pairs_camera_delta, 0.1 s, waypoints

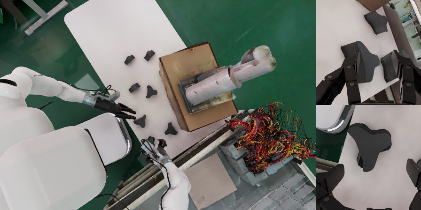R -23 241 1095, -25 -12 96, 63 -77 6, 86. L -142 63 1128, 89 34 29, 6 56 -82, 47. Camera 1220, 0 -8 -100

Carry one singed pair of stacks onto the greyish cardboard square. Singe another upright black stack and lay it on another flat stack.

R: position x=+0 y=+0 z=+0 rotation rx=+0.1 ry=+0.0 rz=+0.0 grip=-1 | L: position x=-17 y=-38 z=+11 rotation rx=+12.5 ry=-0.4 rz=-10.5 grip=+4
